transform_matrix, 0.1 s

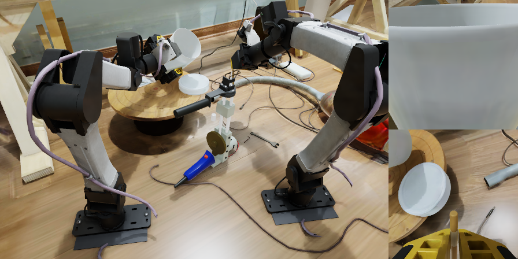R 363 -140 249, 58 48 -65, 35 -87 -33, 5. L 429 65 262, 68 -72 -10, -56 -43 -71, 92. Camera -339 86 615, 74 -10 -67, -13 -99 0
right matrix: 0.733 0.352 0.583 0.363 0.036 -0.875 0.483 -0.140 0.680 -0.333 -0.653 0.249; gripper: 0.005
left matrix: -0.467 -0.564 0.681 0.429 -0.540 -0.428 -0.725 0.065 0.700 -0.706 -0.105 0.262; gripper: 0.092

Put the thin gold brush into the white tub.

right matrix: 0.551 0.583 0.597 0.353 0.134 -0.768 0.626 -0.110 0.823 -0.265 -0.502 0.299; gripper: 0.000
left matrix: -0.473 -0.563 0.678 0.429 -0.537 -0.426 -0.728 0.064 0.699 -0.708 -0.101 0.263; gripper: 0.088
